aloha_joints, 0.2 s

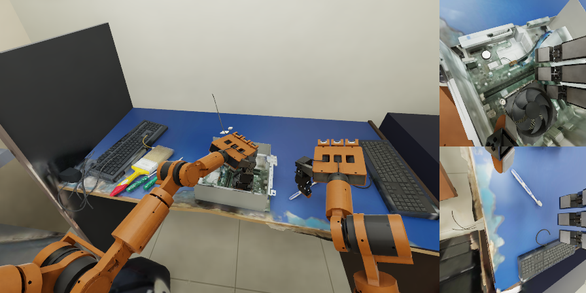R joints 109 -98 -102 -112 -48 55 15, 533 -326 144, -17 -4 -99, -25 97 1, 107, tips -130 -33 146, -217 -156 117, -193 -187 114, -165 -213 102. L joints -125 -110 -71 58 -16 -25 -147, 631 -72 69, -27 27 -93, 95 21 -22, 64, tips -131 51 136, -172 140 125, -131 154 126, -103 176 117. Torso joints 599. Base. Camera 82 -3 670, 78 0 -62, -1 -100 -1
[-2.179, -1.928, -1.239, 1.004, -0.272, -0.435, -2.567, 0.53, -0.131, 0.051, 0.136, -0.172, 0.140, 0.125, -0.131, 0.154, 0.126, -0.103, 0.176, 0.117, 1.909, -1.705, -1.774, -1.953, -0.845, 0.965, 0.257, 0.94, -0.130, -0.033, 0.146, -0.217, -0.156, 0.117, -0.193, -0.187, 0.114, -0.165, -0.213, 0.102, 0.599, 0.000, 0.000, 0.000]

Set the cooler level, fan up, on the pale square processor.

[-2.178, -1.924, -1.231, 0.994, -0.288, -0.418, -2.561, 0.51, -0.131, 0.050, 0.137, -0.171, 0.140, 0.125, -0.131, 0.154, 0.127, -0.103, 0.176, 0.117, 1.909, -1.705, -1.774, -1.953, -0.845, 0.965, 0.257, 0.93, -0.130, -0.033, 0.146, -0.216, -0.156, 0.117, -0.192, -0.187, 0.115, -0.165, -0.213, 0.102, 0.599, 0.000, 0.000, 0.000]
